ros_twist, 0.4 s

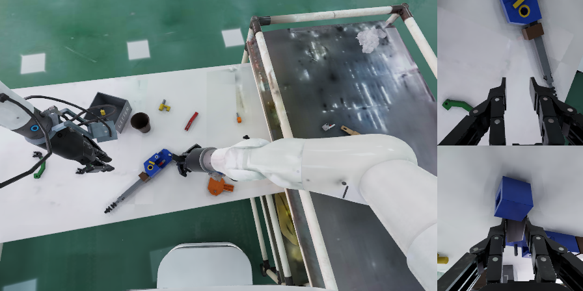R 343 101 20, 22 47 -86, -90 44 0, 23. L 300 310 132, -9 -17 -98, -90 -41 15, 29. Camera 138 0 809, 32 -6 -95, -2 -100 5

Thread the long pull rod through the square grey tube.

right_twist: {linear: {x: 0.000, y: -0.002, z: -0.001}, angular: {x: 0.00, y: 0.00, z: -0.02}}
right_gripper: {position: 0.036}
left_twist: {linear: {x: 0.000, y: 0.000, z: 0.000}, angular: {x: 0.00, y: 0.00, z: 0.00}}
left_gripper: {position: 0.030}
